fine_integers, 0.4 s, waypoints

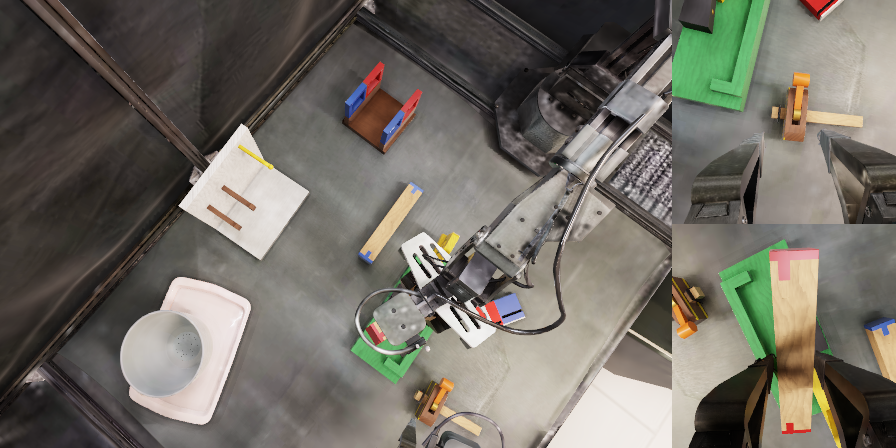R 2 -38 126, -1 33 -94, 94 -31 -12, 28. L -121 92 107, 11 -54 -84, -95 -31 7, 43. Camera 97 35 766, 12 -14 -98, -77 -64 0
208,-3807,12617,-23247,-16431,-2748,2791,-12122,9204,10655,21867,-15588,5915,4307

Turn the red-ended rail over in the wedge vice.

-1494,-3064,10844,-22385,-19564,-1768,0,-13333,10262,6940,21234,-18158,5466,4414
